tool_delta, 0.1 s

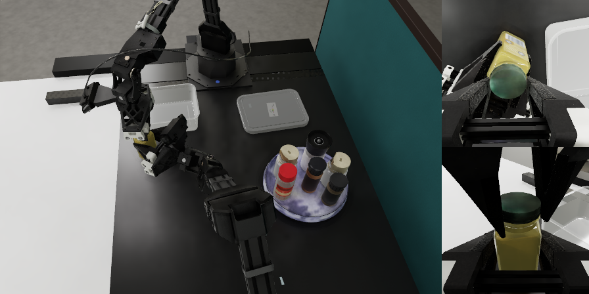R -213 751 574, -87 9 48, 48 0 88, 40. L -199 710 570, 1 100 1, 1 -1 100, 39. Camera 815, 0 81 59, 100 0 0

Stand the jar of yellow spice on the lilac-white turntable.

R495499499500498501460 L506500493500502503499
